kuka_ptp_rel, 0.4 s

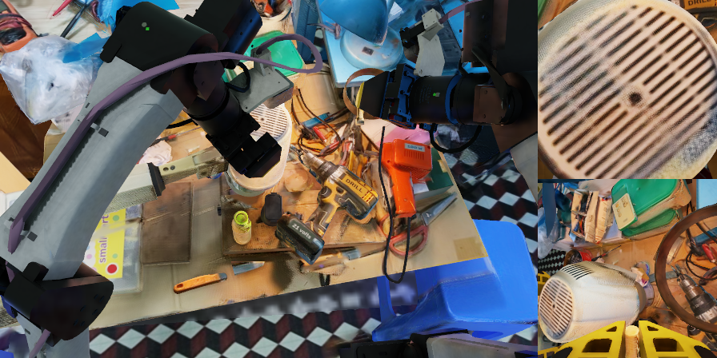R joints 3 84 89 -57 -32 18, 360 -176 289, 50 55 -67, 9 -81 -58, 8. L joints -36 119 134 -89 11 17, 332 2 240, 10 -31 -95, -81 -57 10, 91. Camera 53 4 734, 40 -7 -92, -7 -100 4

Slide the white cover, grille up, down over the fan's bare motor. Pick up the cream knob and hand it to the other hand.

R: GRIP(0.0)
L: PTP_REL {A1 0.10, A2 -0.31, A3 -0.56, A4 0.34, A5 0.08, A6 -0.02}
L: GRIP(74.6)
